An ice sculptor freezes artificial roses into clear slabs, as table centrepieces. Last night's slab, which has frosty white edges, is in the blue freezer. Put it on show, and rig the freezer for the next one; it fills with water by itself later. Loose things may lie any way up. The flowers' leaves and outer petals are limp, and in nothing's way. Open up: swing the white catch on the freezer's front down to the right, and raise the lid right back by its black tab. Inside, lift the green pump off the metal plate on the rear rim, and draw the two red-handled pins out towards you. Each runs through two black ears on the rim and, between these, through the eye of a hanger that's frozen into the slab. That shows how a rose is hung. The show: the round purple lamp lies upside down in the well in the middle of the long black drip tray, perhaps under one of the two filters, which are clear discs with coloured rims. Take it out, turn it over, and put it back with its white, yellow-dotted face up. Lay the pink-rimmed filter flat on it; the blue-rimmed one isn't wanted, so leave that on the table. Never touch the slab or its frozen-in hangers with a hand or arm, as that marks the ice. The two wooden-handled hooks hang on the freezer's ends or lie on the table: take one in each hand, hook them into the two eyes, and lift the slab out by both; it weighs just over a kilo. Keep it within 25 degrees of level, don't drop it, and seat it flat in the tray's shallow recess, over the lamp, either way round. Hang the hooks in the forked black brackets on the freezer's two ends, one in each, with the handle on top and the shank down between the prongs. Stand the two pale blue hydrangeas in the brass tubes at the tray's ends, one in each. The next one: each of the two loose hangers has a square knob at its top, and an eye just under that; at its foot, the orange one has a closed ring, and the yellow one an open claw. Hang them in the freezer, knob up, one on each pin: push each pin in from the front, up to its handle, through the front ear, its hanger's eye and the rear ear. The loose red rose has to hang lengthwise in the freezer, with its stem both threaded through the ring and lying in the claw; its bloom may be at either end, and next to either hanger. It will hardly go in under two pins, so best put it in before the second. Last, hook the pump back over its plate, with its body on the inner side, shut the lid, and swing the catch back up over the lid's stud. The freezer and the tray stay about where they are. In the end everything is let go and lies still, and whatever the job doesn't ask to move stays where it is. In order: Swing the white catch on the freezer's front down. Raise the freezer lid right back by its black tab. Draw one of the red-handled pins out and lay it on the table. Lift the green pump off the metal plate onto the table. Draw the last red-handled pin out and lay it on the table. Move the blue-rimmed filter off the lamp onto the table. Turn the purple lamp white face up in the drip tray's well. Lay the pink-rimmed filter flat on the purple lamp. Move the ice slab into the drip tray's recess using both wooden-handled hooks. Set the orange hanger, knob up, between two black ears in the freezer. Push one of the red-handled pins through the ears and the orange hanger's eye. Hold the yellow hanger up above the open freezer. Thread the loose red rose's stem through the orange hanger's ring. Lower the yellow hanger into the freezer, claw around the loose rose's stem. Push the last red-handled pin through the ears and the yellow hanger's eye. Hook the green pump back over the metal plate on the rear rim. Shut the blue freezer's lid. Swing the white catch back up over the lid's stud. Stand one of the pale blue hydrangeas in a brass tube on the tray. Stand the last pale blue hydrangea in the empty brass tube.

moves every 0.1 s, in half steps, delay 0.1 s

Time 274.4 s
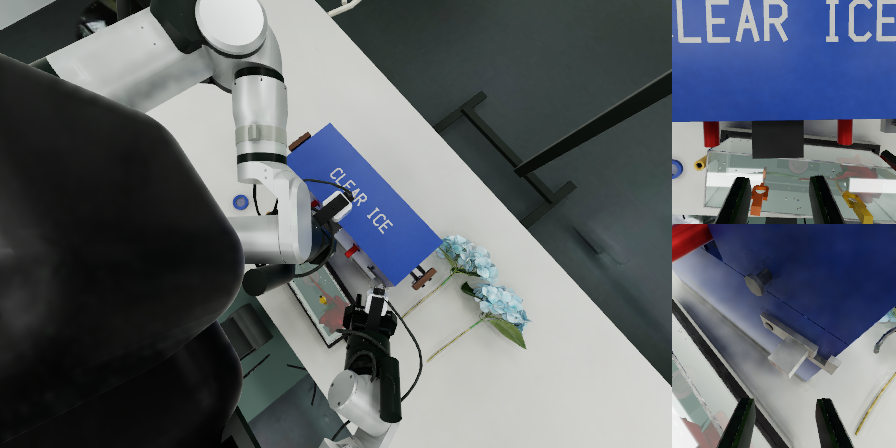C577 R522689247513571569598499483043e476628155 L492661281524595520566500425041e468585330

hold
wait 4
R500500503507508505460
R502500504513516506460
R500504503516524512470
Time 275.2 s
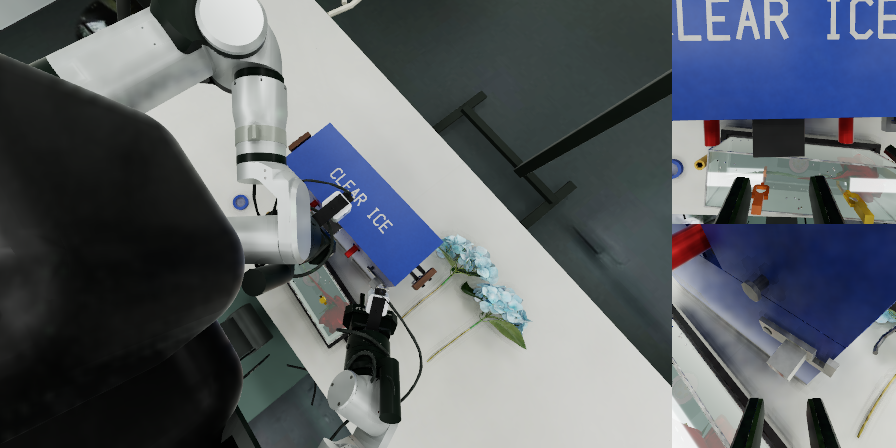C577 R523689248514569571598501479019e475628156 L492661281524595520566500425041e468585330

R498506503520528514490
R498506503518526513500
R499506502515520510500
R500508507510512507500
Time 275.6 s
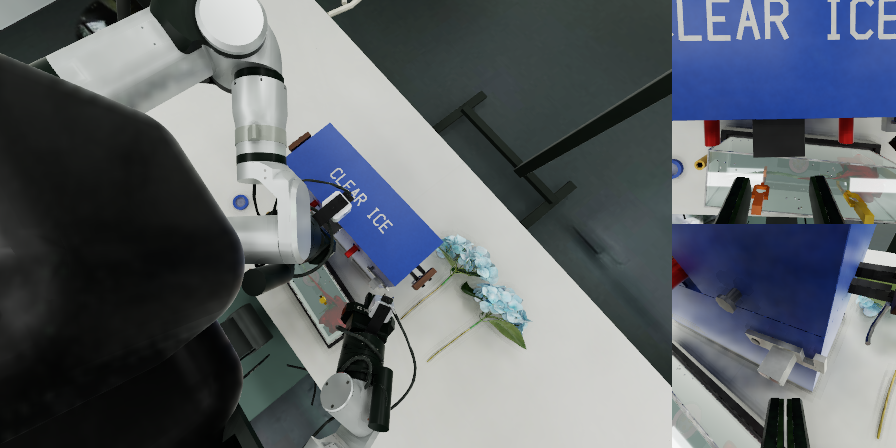C577 R523689249523560577591514462000e469629157 L492661281524595520566500425041e468585330

R501514513505506503500
R503514520
R507512522
R507504517498498499500
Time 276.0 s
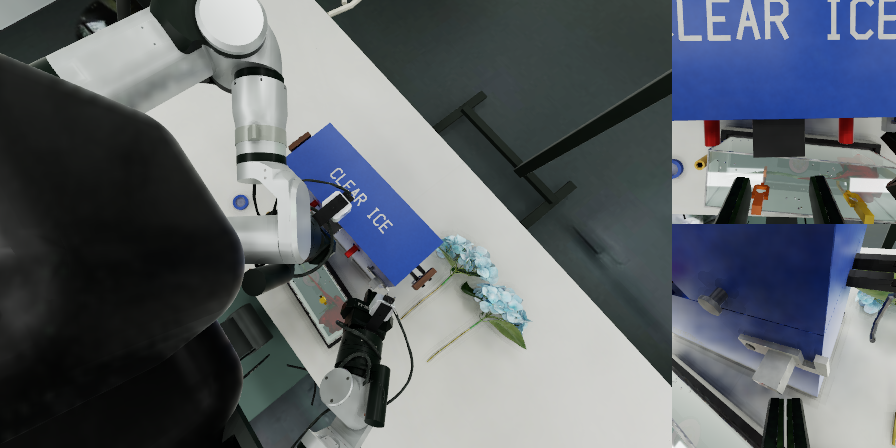C577 R523692251524559577590517460000e468631159 L492661281524595520566500425041e468585330

R508496513497496498500
R511482508496490495500
R511472505495486494500
R509478501495490494500
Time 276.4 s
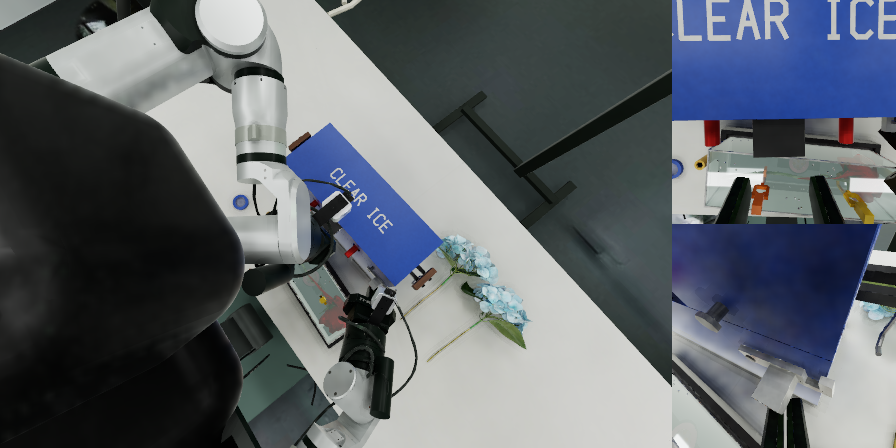C577 R524690253520561577593513465000e471632161 L492661281524595520566500425041e468585330

R505476503496490492500
R502470504496488492500
R504474505497490493500
R501476508497492493500
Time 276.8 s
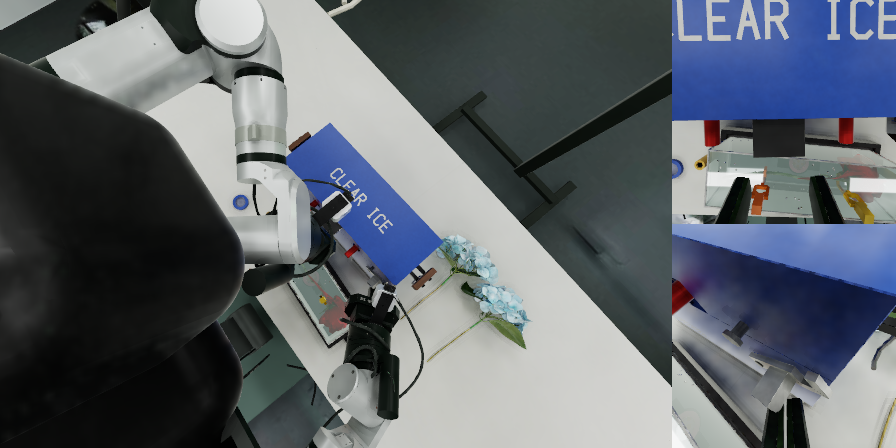C577 R525686254518562576595509471000e473631159 L492661281524595520566500425041e468585330

R495474511496490492500
R495476511497490493500
R495480511499490494500
R492480511497488493500
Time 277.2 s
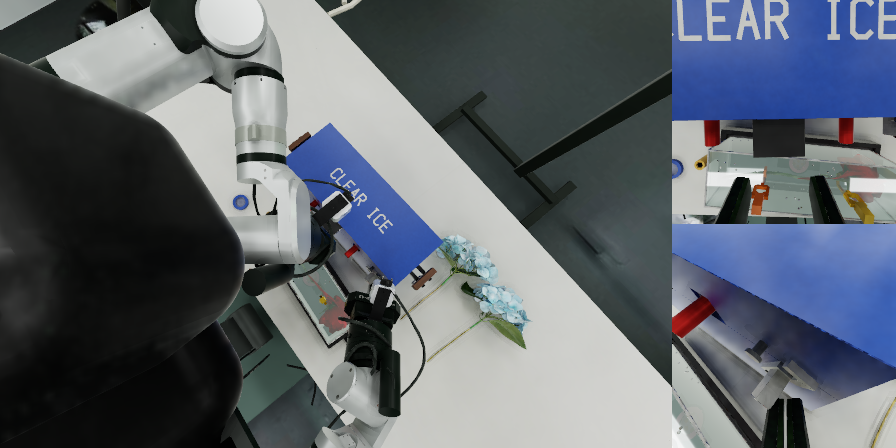C577 R524682255515564576597504477000e475631159 L492661281524595520566500425041e468585330

R490480515497490493500
R488484516496492495500
R491484506498494496500
R492482497
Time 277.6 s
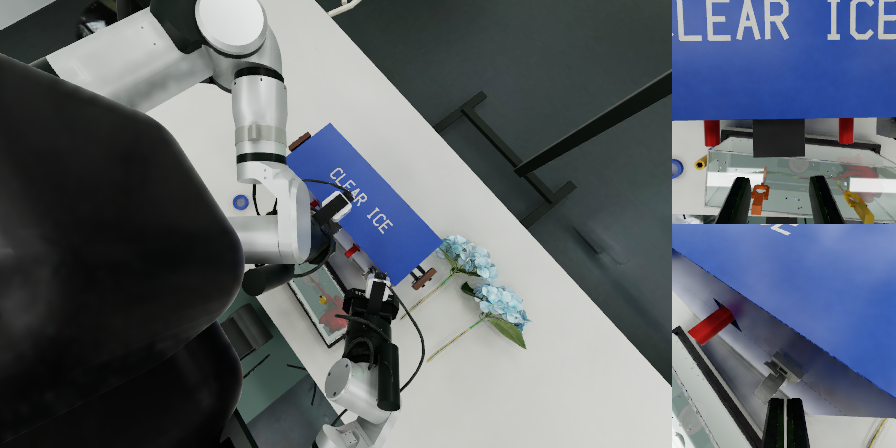C577 R522679257513565575599499483000e476630158 L492661281524595520566500425041e468585330

R497484483
R499484477
R499490480
R499490480499498502532
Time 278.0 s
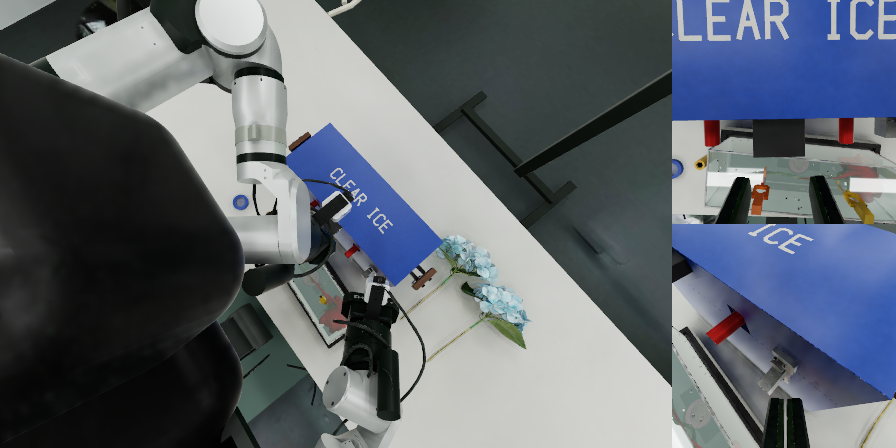C577 R521676255513565575599499483000e476628156 L492661281524595520566500425041e468585330

R499484477500498500532
R502486480498500499523
R501488481498500499505
R501484478
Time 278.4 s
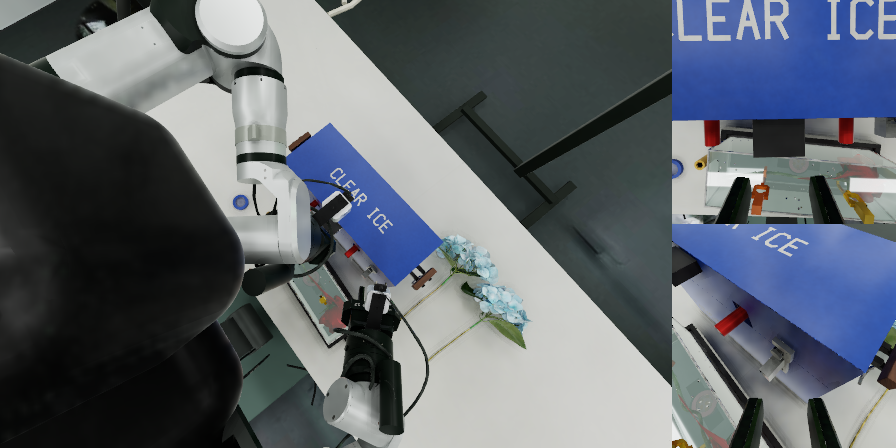C577 R521672251513565575599499484031e476625153 L492661281524595520566500425041e468585330

R501486481
R500494490
hold
hold
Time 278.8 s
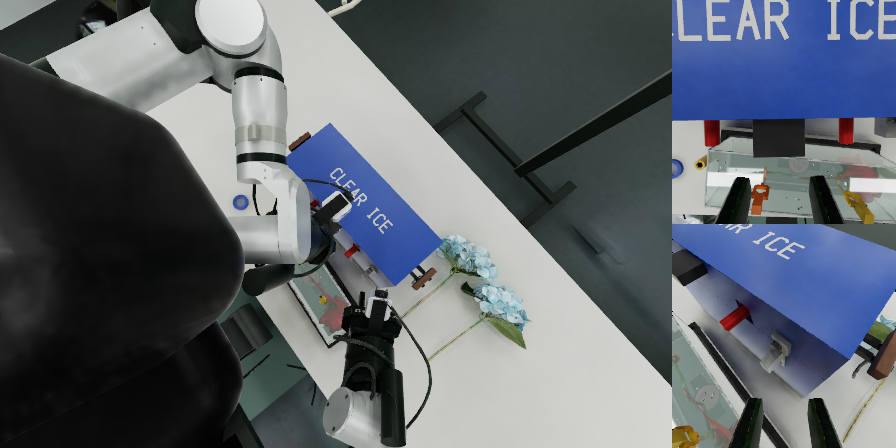C577 R521671249513565575599499484031e476623151 L492661281524595520566500425041e468585330

hold
R507510497498502503500e505504503
R526532494491508509500e517514514
R551560490484518516500e534526529
R572578488479526519500e548536544
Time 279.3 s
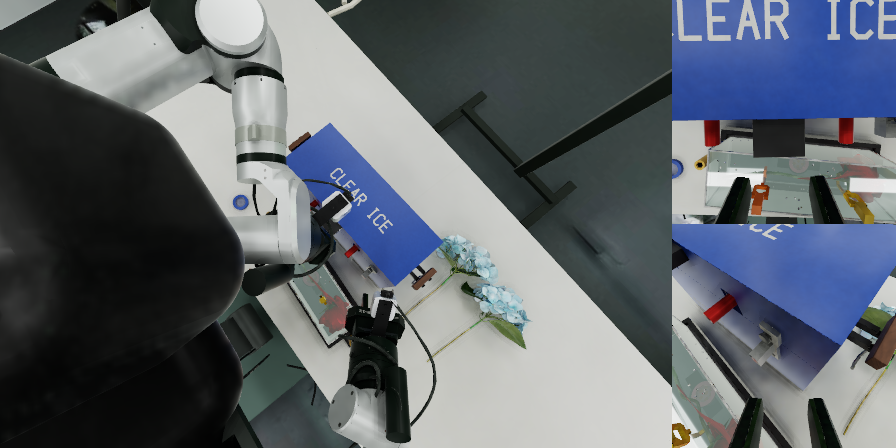C577 R526678247513571570597504477031e480625154 L492661281524595520566500425041e468585330

R585588487475532524500e558540556
R591590489473536528500e567538567
R592582491472540529500e572534575
R585568494473542528500e572526578
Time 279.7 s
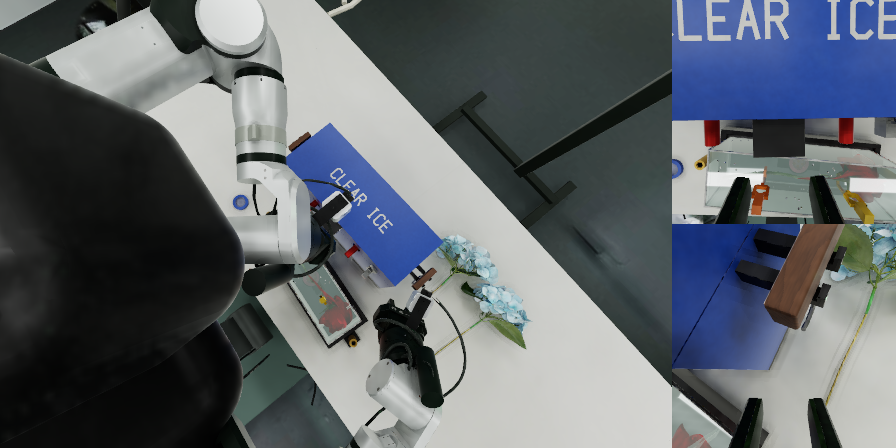C577 R541695242513584553588515454031e490631163 L492661281524595520566500425041e468585330

R576552497474540523500e566516573
R560538498479534519500e556510566
R544524504485526514500e543504553
R525512503490516507500e527502534
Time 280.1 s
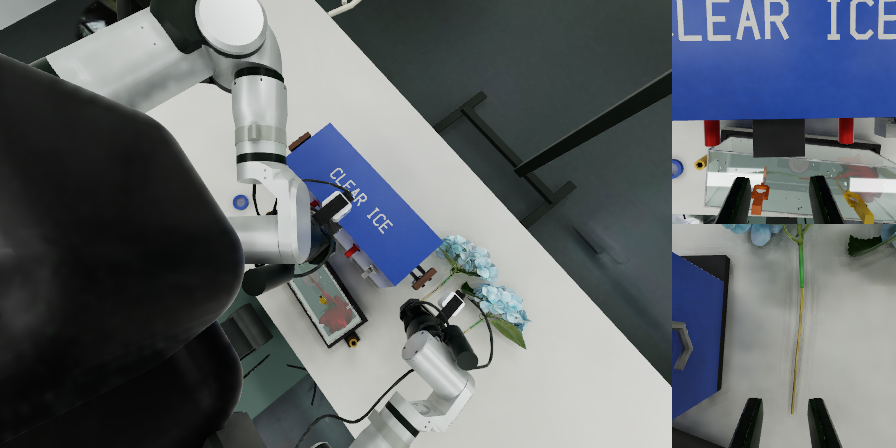C577 R556706239510594532567517428031e502635177 L492661281524595520566500425041e468585330

R510504507495506504500e513500516
R501502506
R499500504
hold
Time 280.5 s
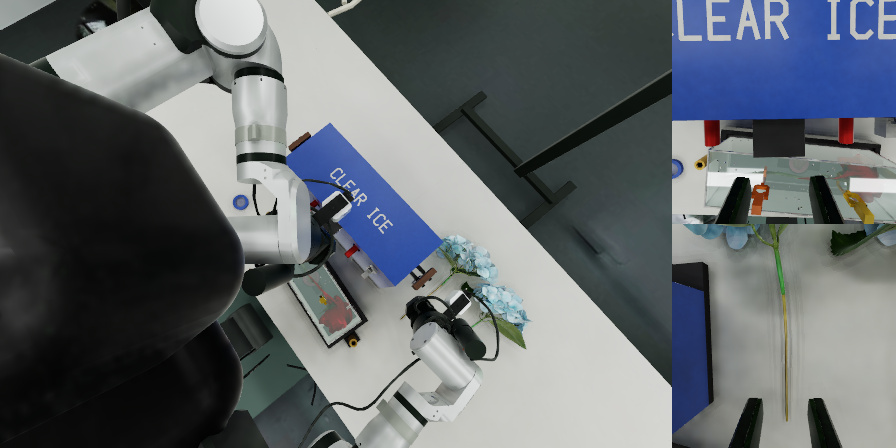C577 R557706240510595529565516425031e505635180 L492661281524595520566500425041e468585330

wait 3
R507504507
R514510515
R514506515
R513506516
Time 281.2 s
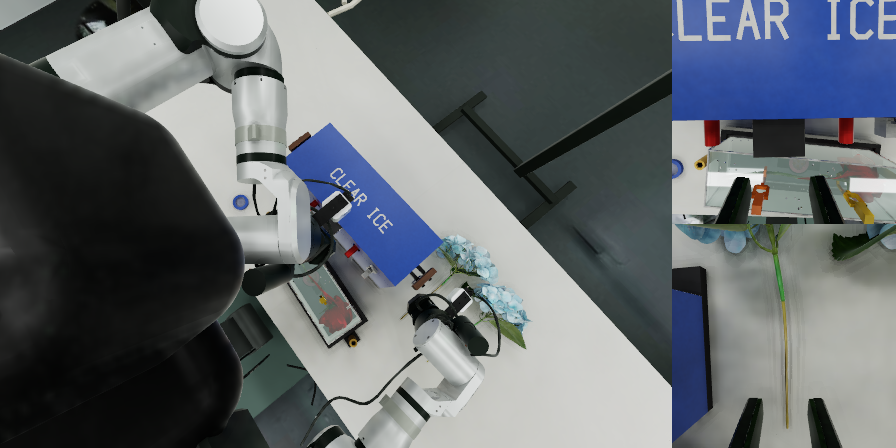C577 R559707242509595529564517425031e506635183 L492661281524595520566500425041e468585330

R517508517
R512506514
R514506515
R517510517
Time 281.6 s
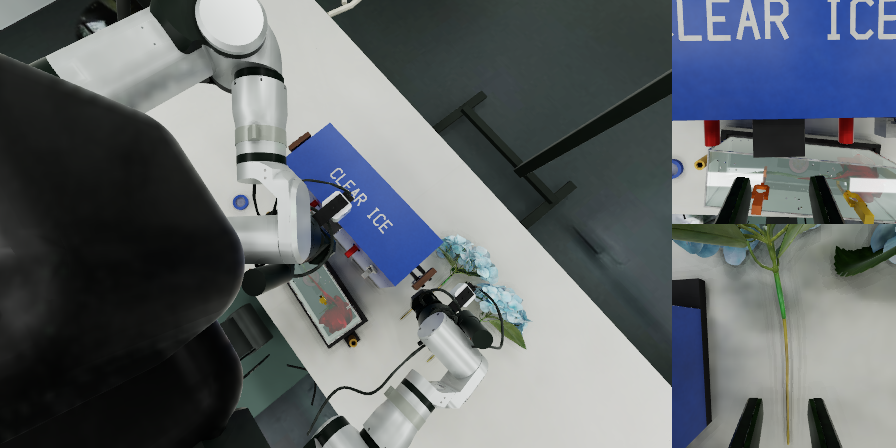C577 R561709244509595529564517425031e508634186 L492661281524595520566500425041e468585330

R514504515
R514504515501498498500
R517510517
R514506515
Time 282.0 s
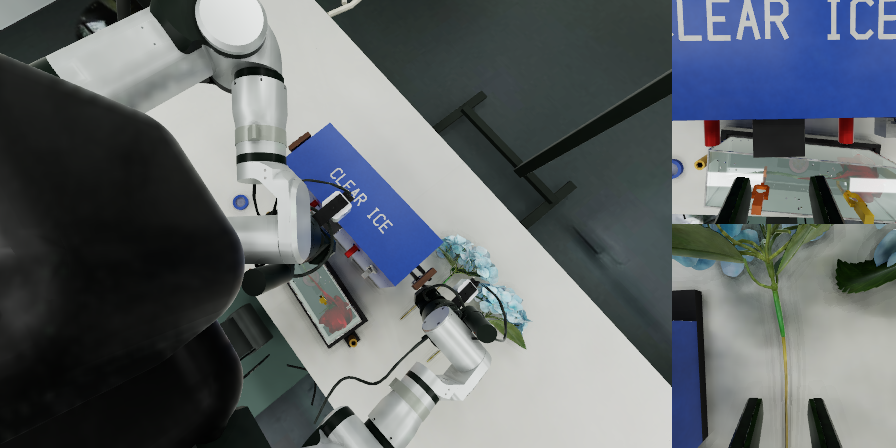C577 R564711247509595529565517426031e510634190 L492661281524595520566500425041e468585330

R514504515
R517508517
R512506514
R511508515
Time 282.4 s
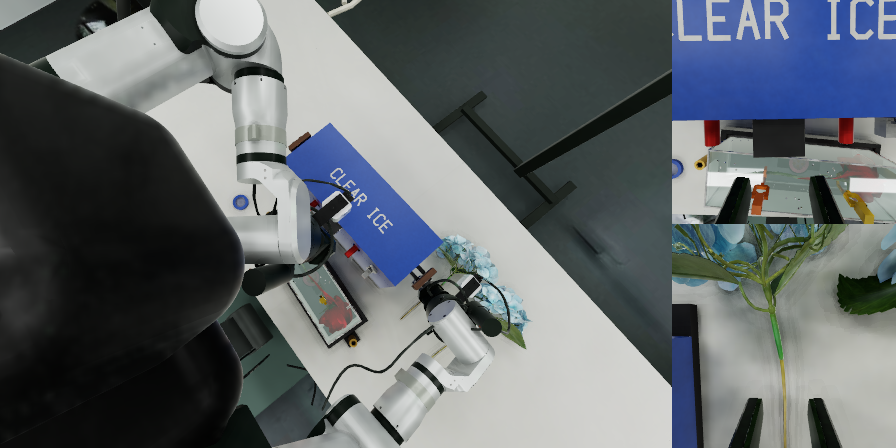C577 R567712249509595529565517426031e513633194 L492661281524595520566500425041e468585330

R514514515
R510516517
R505518513
R500522507
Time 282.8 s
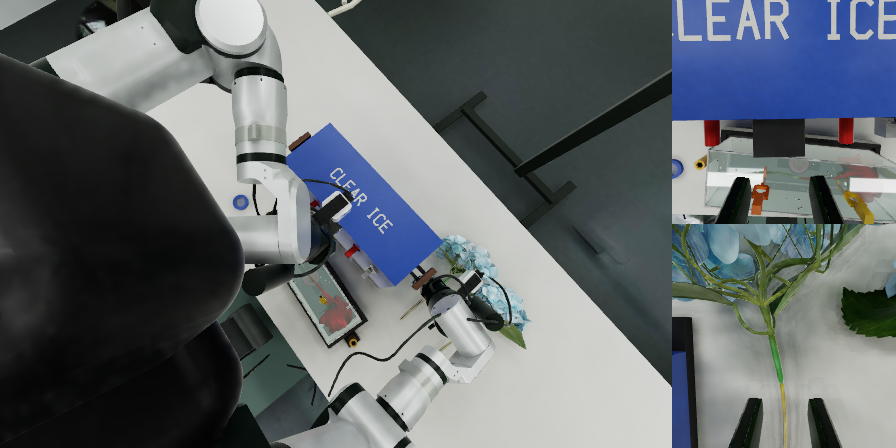C577 R569715252510595530565517426031e514633199 L492661281524595520566500425041e468585330

R498520506
R499512504
R500504503500498500468
R502500501500498500468
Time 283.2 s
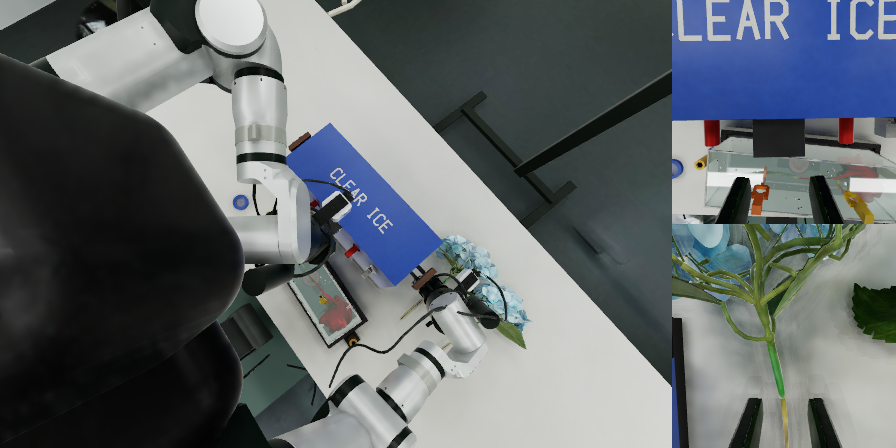C577 R568719253509595530565517426025e515632202 L492661281524595520566500425041e468585330

R502498501500500500481
hold
hold
hold
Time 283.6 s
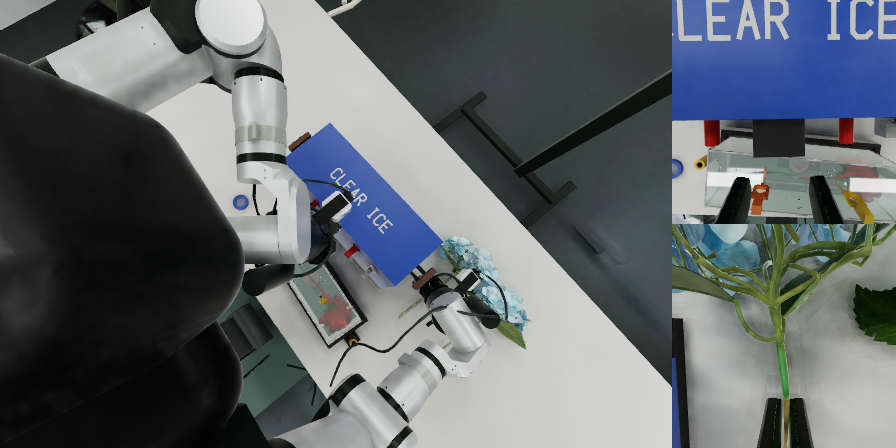C577 R568719253509595530565517426004e515632202 L492661281524595520566500425041e468585330

R502488497
R503476495
R506472492
R507472490
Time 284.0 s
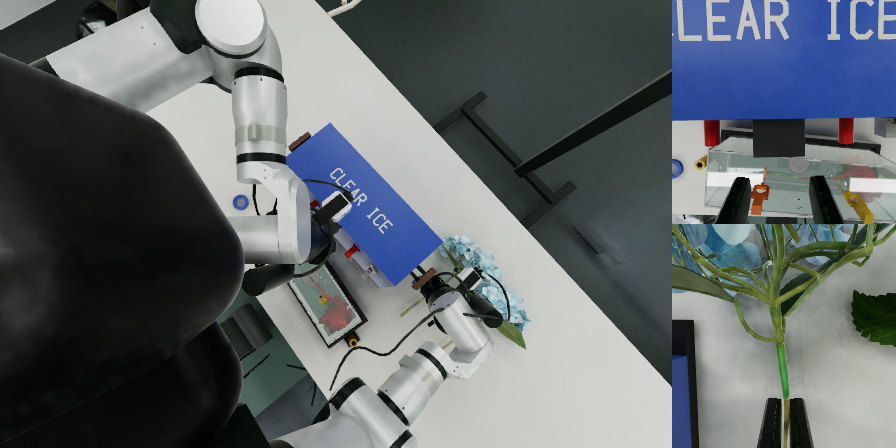C577 R569715253509595530565517426004e515632200 L492661281524595520566500425041e468585330

R504484491
R504484491
R503478492
R505484493
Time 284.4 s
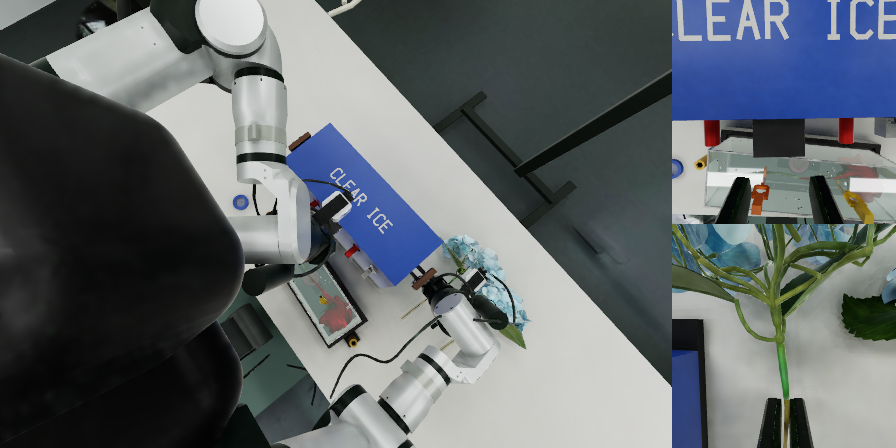C577 R569711252509595530565517426004e515632198 L492661281524595520566500425041e468585330

R503496495
R502502494
R501500496
hold
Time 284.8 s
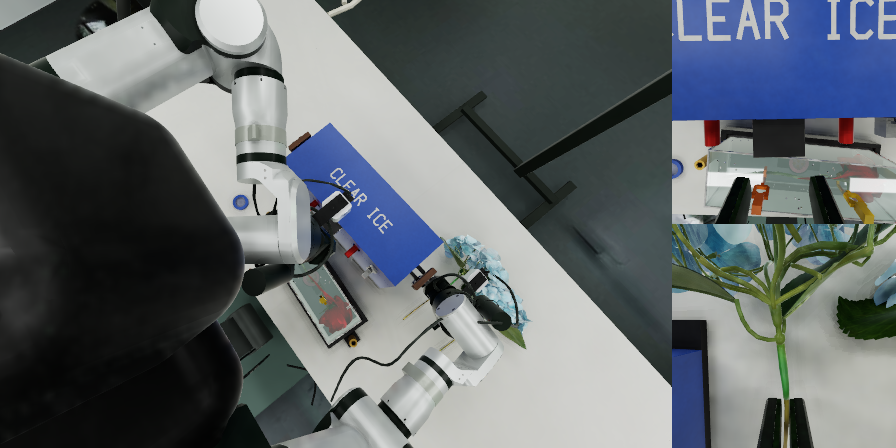C577 R569710252509595530565517426004e515632197 L492661281524595520566500425041e468585330

R502500497
R502502494
R502502494
R502500497
hold
R502500497
R502500497
R502500497
hold
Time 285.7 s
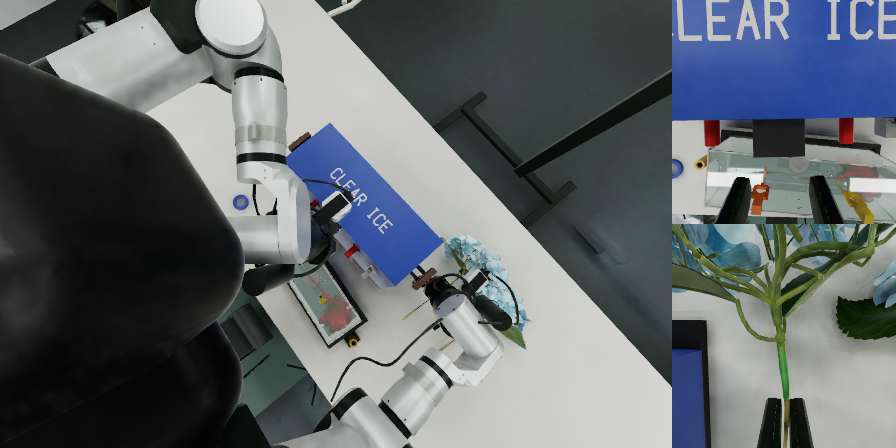C577 R570710252509595530565517426004e515632197 L492661281524595520566500425041e468586330

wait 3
L493504495495498504500e497504505
L476512485485492511500e487514515
L452520471471486524500e473530528
L435522454457478533500e459542540
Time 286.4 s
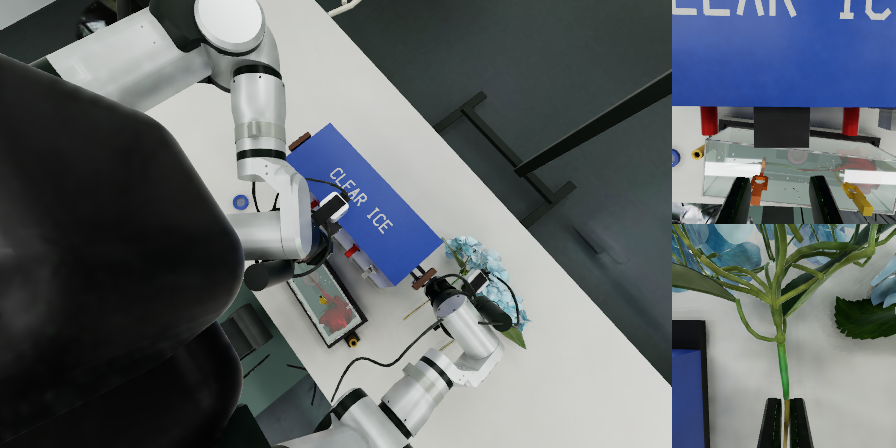C577 R570710252509595530565517426004e515632197 L487663278514598511570498429041e464589333

L426514438443470538500e444552548
L426498428434462541500e426556553
L436478425427454541500e410558554
L455458429422446541500e397556552
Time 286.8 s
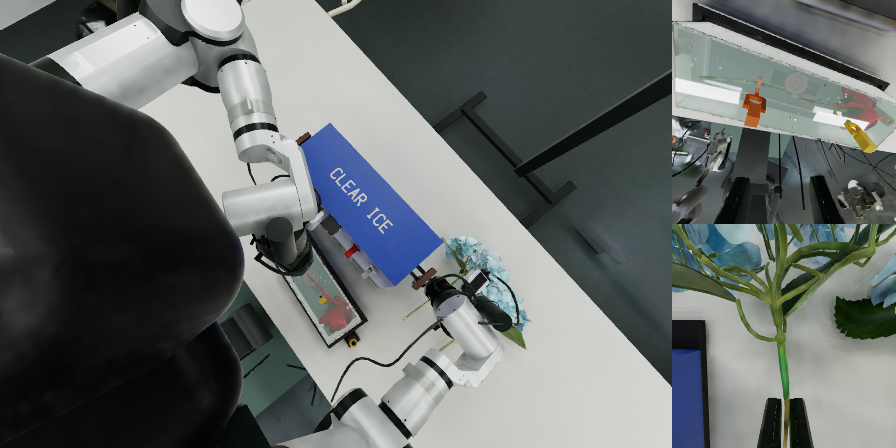C577 R570710252509595530565517426004e515632196 L472663263489593465587493452041e451599343

L480442445423438539500e387550545
L509432467427432534500e380542538
L534430497435428530500e379530529
L548438526443426528500e381516523
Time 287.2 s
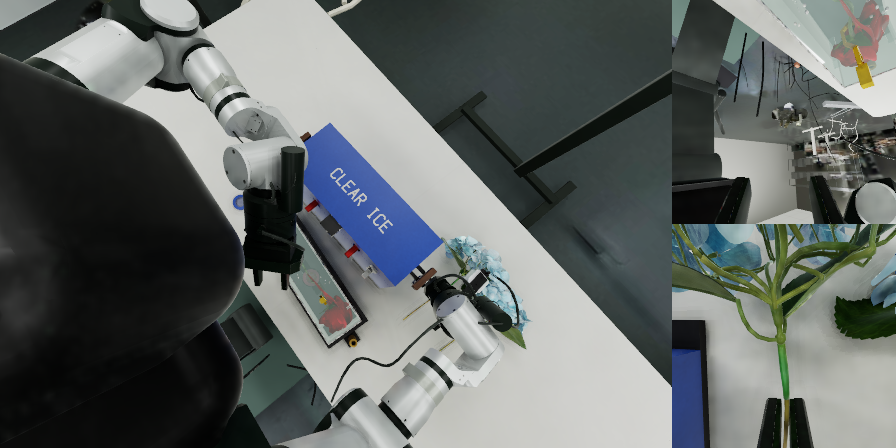C577 R570710252509595530565517426004e515632196 L472650255498558419600503500041e428607351

L555450551451426524500e388504516
L555466568462432519500e397496510
L546480577471440516500e413490505
L537490573480450515500e432486503
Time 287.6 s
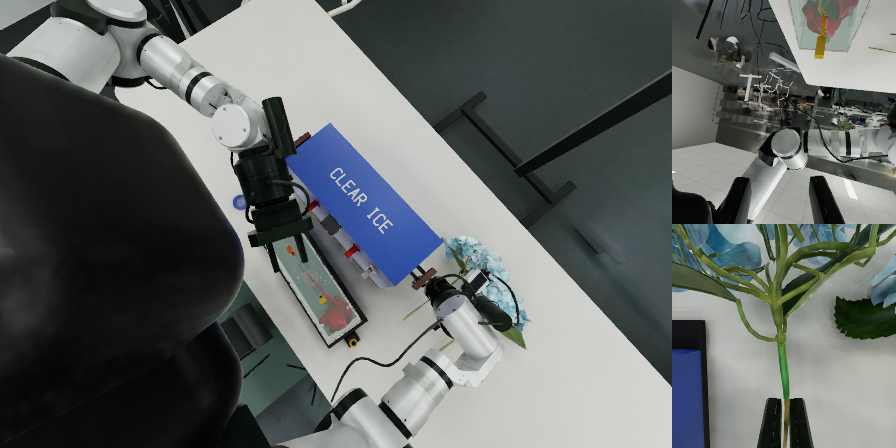C577 R570710252509595530565517426004e515632196 L482642266530537412589522539041e410608353

L524498559486462512500e450488501
L513500536493478507500e471492499
L502500514498492503500e488496499
hold
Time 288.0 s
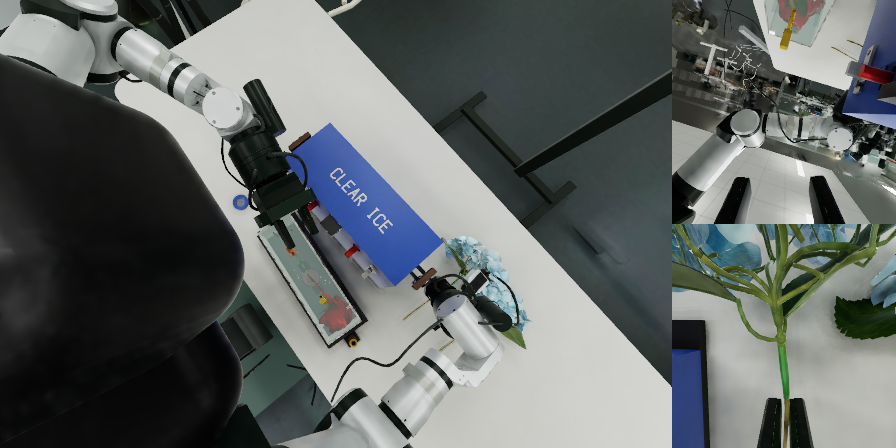C577 R570710252509595530565517426003e515632196 L486642276547532418576532556041e401606354

hold
hold
hold
R500494497503498500497e500500493
R497476490506492502497e499498477
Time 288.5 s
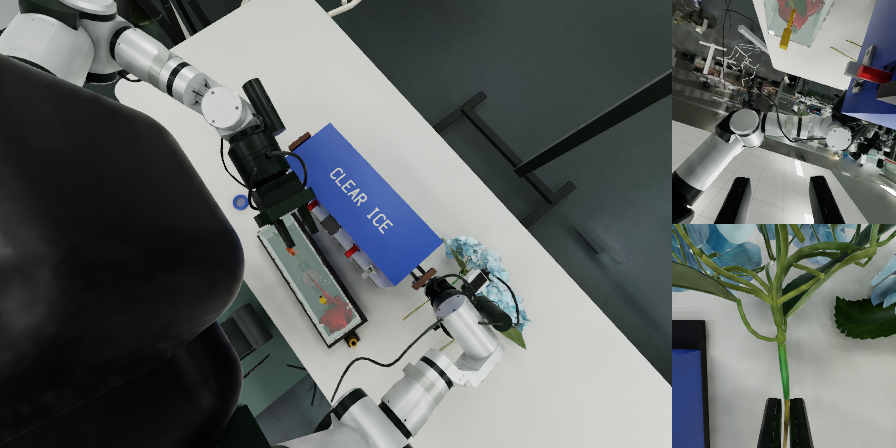C577 R570709252509595530566517427003e515632195 L486641276547532418576532556041e401606354

R496450482512484504497e500492458
R492422473518476503497e501486440
R484400464519466501497e499480426
R470386459518456498497e498474420
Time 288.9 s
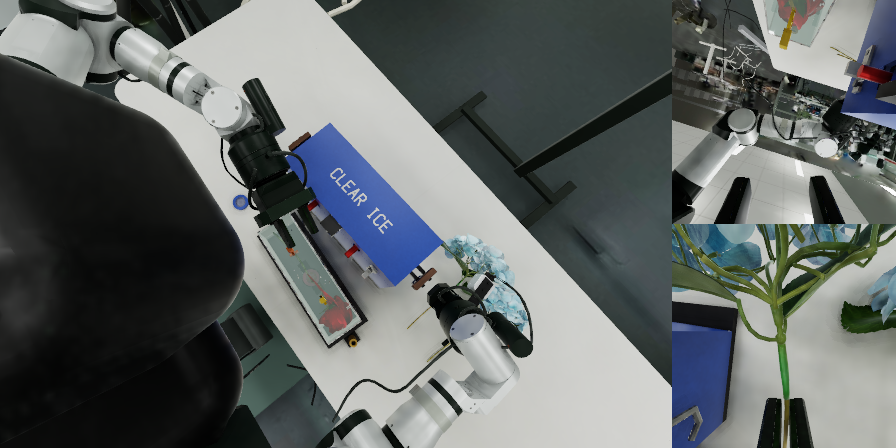C577 R567697249501591541575526439003e515630187 L486641276547532418576532556041e401606354

R456378459519450494497e496468419
R442378457517444493497e492464421
R431390456513444492497e492464431
R432406461510448490497e493466441
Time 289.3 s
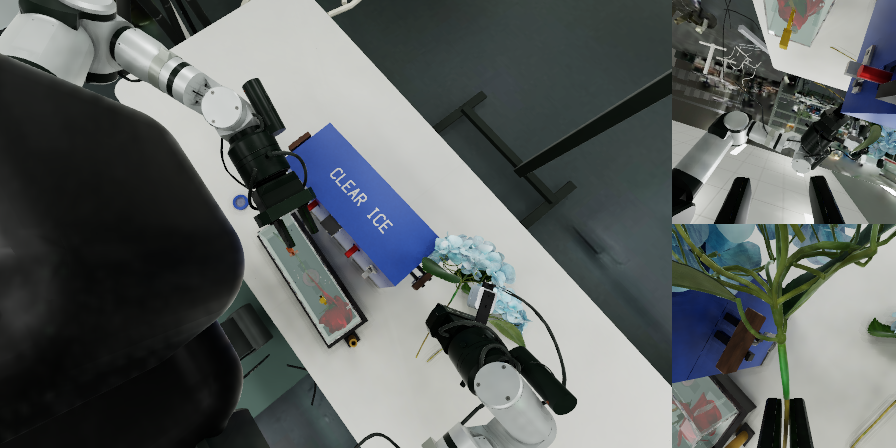C577 R556670240485585551594529480004e515623171 L486641276547532418576532556041e401606354

R436432469507456493497e494472457
R462460478502474497497e497482473
R485486490498490499497e500492490
R497498498
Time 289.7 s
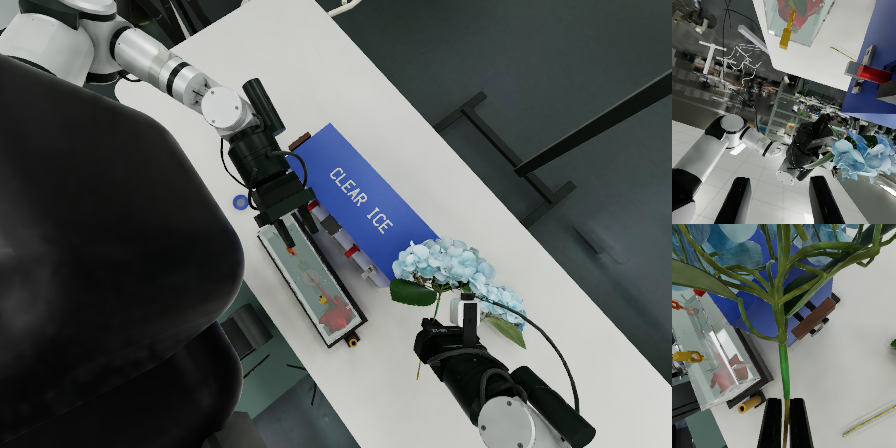C577 R547660236477584550597526501004e514619164 L486641276547532418576532556041e401606354

hold
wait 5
R465500532512492504497e489514505
R380492604541472514497e466544520
R279460670572454529497e437576541
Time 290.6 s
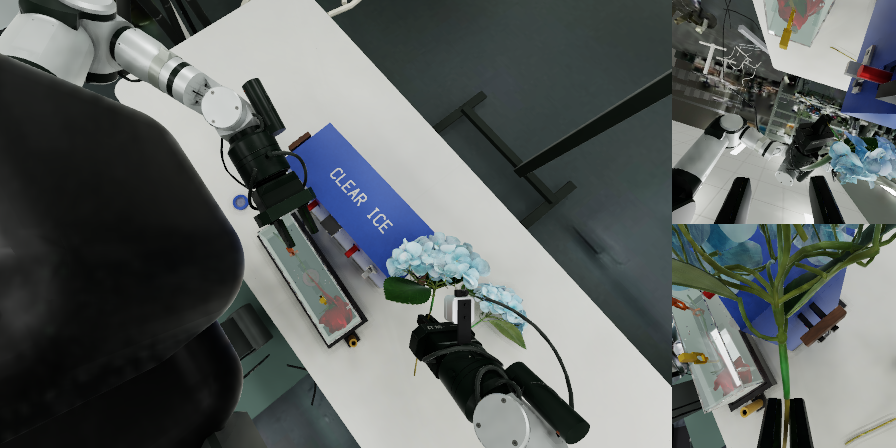C577 R541660242473579554596527509003e512621165 L486641276547532418576532556041e401606354

R227404684591450538497e418588557
R332424606557472523497e445552537
R365412569548480522497e452538533
R387410555545484520497e458532529
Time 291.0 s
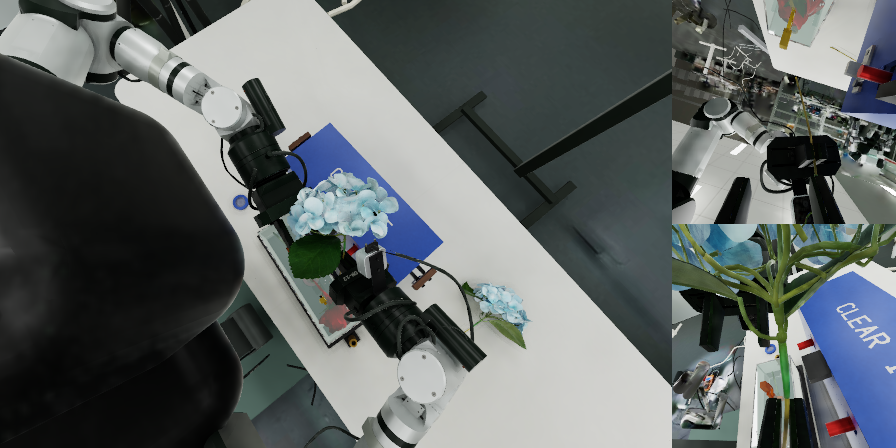C577 R501645270444540572583530548003e501633173 L486641276547532418576532556041e401606354

R428442530528490512497e472520519
R487488508508500503497
hold
hold
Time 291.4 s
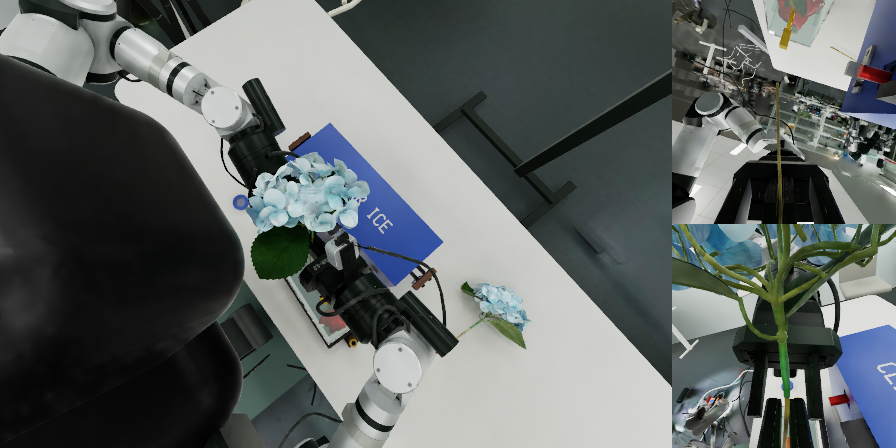C577 R489636275437524574578526557003e496637176 L486641276547532418576532556041e401606354

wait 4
L507504490499500502490
L511508481498502503490
L509506484498502503493
L508506486
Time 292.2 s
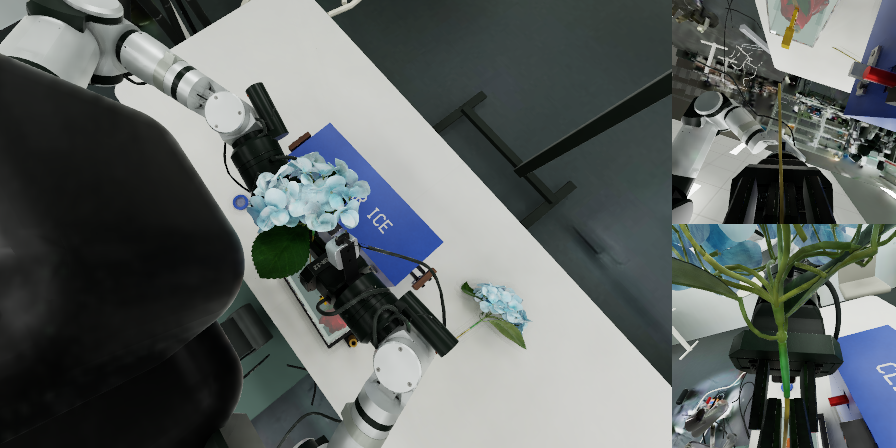C577 R489636275438524574578526557003e496637176 L487642274546532417576534555032e403607353

L510508483499500502500
L512508479
L513508482
L511508481
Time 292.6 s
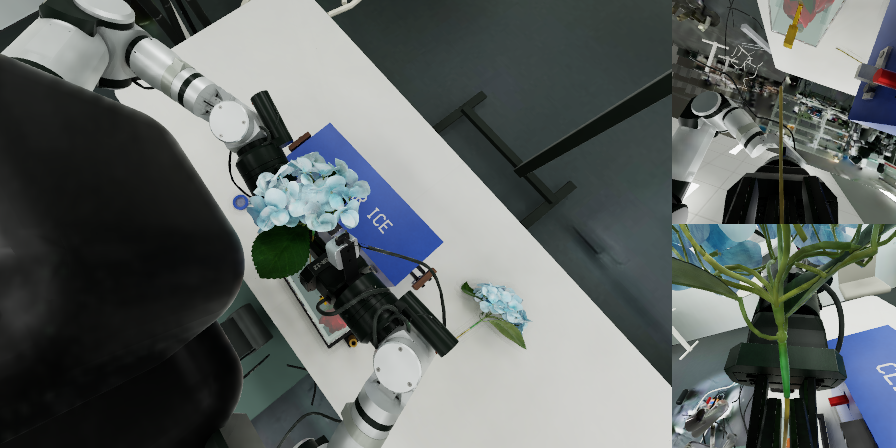C577 R489636275438524574578526557003e496637176 L490643270546532417576535555031e407609353

L511508481
L505506489500502500470
Re494506508 L502502497500502500470
Re494506508 L502502501500500500483
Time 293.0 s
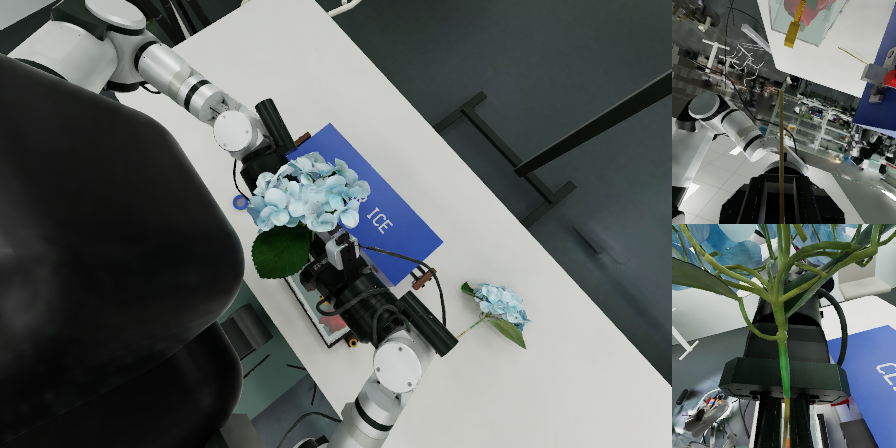C577 R489636275437524574578526557004e495637176 L491645268545532417576535555003e409610352

hold
hold
hold
R501500498498500499522
R501500498500500500522
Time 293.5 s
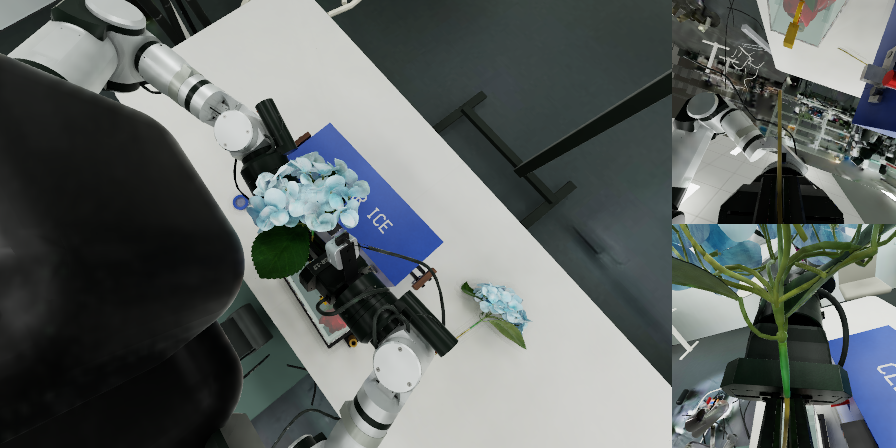C577 R489636275438524574578527557008e495638177 L491645268545532417576535555003e409610352

R500500500500498500516
hold
hold
hold
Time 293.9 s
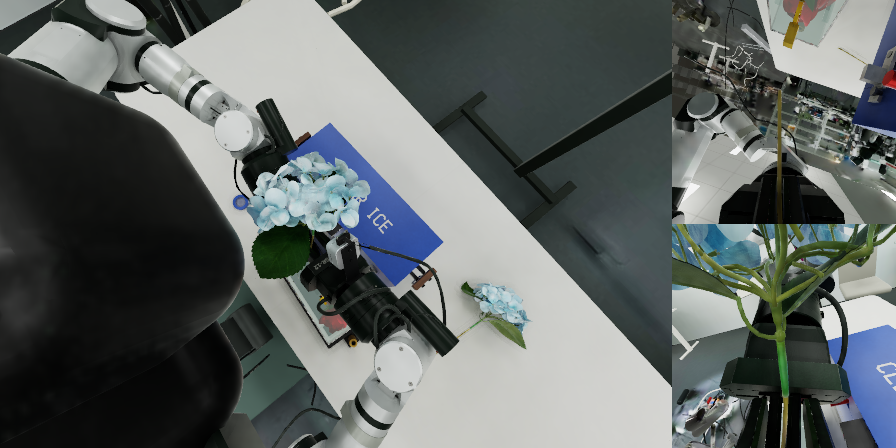C577 R490636275437524574578527557024e495638177 L491645268545532417576535555003e409610352

hold
R506496492
R512494484
R512498486
R511500488
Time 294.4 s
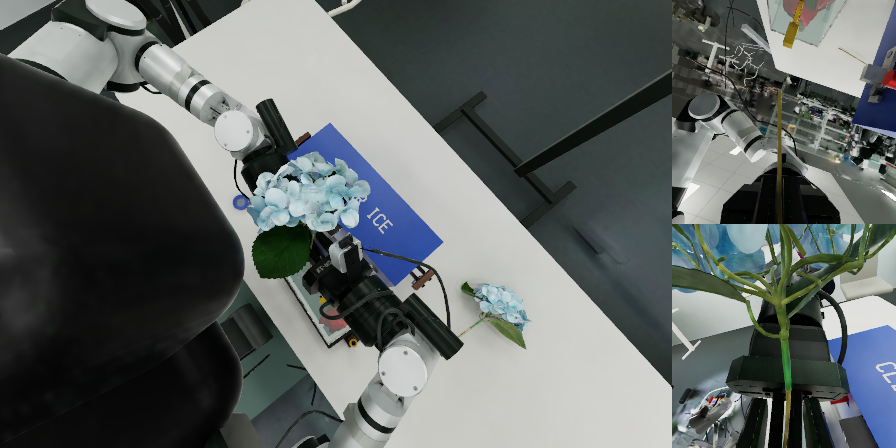C577 R491635274437523574577527558024e496637176 L491645268545532417576535555003e409610352

R512498486
R512498486
R512498486
R511498488e493502500
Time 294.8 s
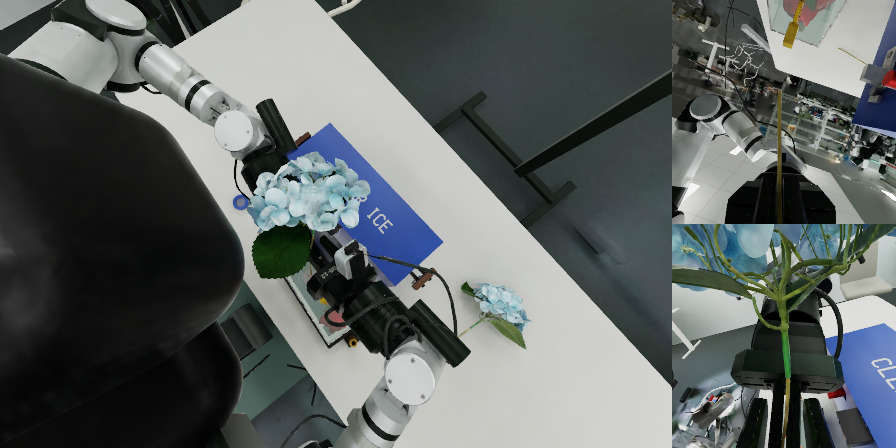C577 R493635271437523574577527558024e496636175 L491645268545532417576535555003e409610352

R511500488e490504503
R509498491
R506494495500502500505
R503494495500502500505
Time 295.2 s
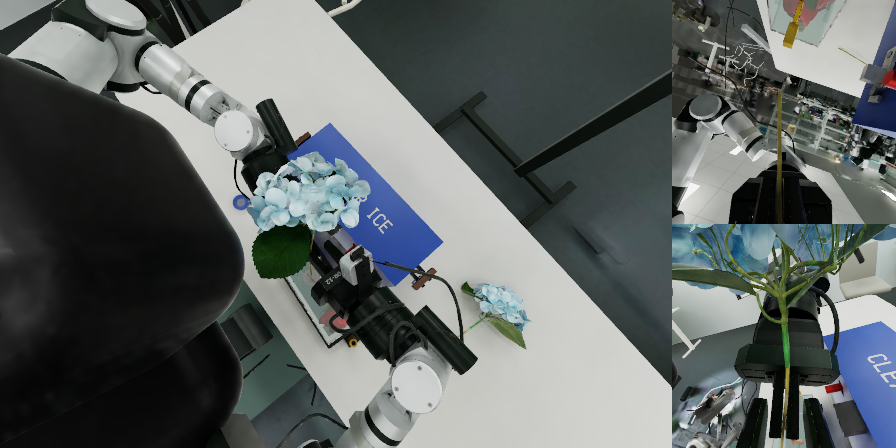C577 R494634269437524574577527558025e496636175 L491645268545532417576535555003e409610352

R503492495
R503494495
R503494495
R502494497
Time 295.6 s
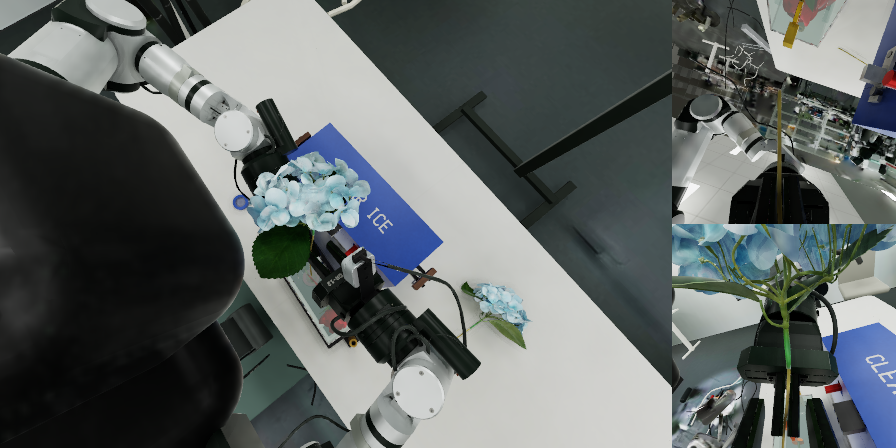C577 R495633269437524574578527557029e496636175 L491645268545532417576535555003e409610352

R505490493e498504506 L500488500
R507482490e501502506 L500476500
R507486497 L500480500
R503494500 L498492499
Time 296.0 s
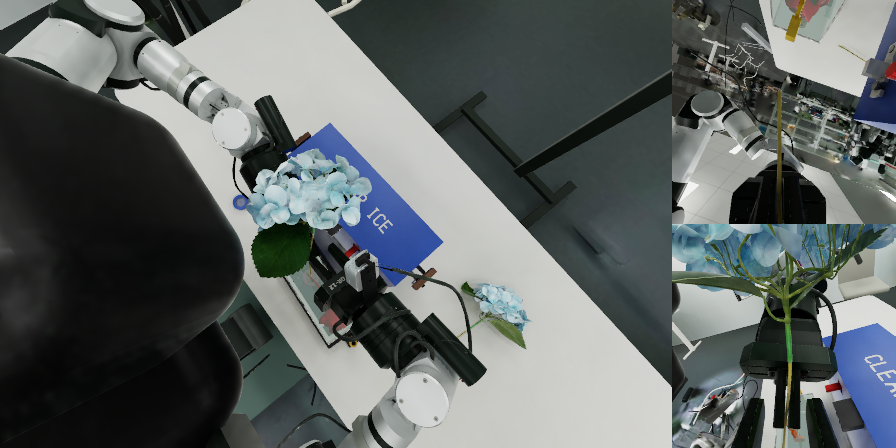C577 R496630267437524574578527557029e496636175 L491642268545532417576535555003e409609353

hold
hold
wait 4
R526526494487504498500e514494498
R596584472451520493500e542476488
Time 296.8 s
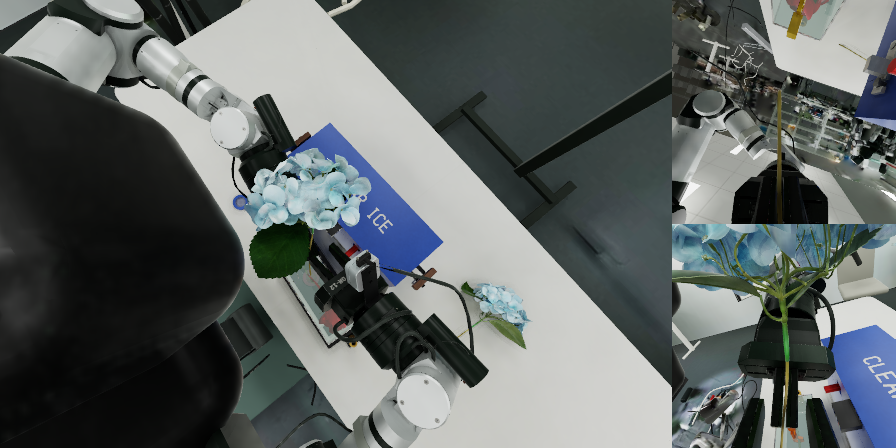C577 R497631267438525574578528556029e497635175 L491642268545532417576535555003e409608353

R682632433418540488500e574454479
R732630390403556488500e588438476
R723588371413558488500e578436479
R654540401444542490500e554452487
